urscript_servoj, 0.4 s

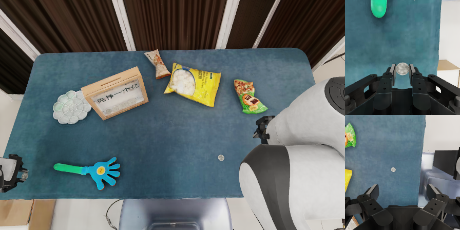R joints 1 -41 1 -152 0 113 44, 339 -240 330, 3 -1 -100, -100 -4 -3, 85. L joints 34 14 9 -146 -7 160 98, 331 570 60, 2 1 -100, -100 6 -2, 23. Camera 210 -23 892, 39 2 -92, -1 -100 -2
servoj([0.0148, -0.7107, 0.0102, -2.6608, 0.0022, 1.9761, 0.7706]) # right
rq_move(0) # right
servoj([0.5918, 0.2379, 0.1584, -2.5407, -0.1258, 2.7872, 1.7061]) # left
rq_move(187) # left

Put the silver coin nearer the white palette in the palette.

servoj([0.4727, 0.3500, 0.1232, -2.3226, -0.1051, 2.6788, 1.5239]) # left
rq_move(255) # left
